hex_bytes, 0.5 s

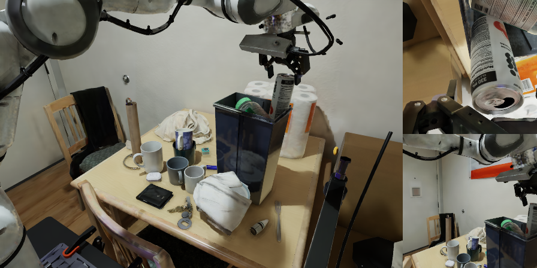R 252 220 725, 29 92 25, -66 0 75, 87. Camera 664, 0 49 87, 100 0 0

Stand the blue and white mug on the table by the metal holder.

966A876CF8127FF7FC000
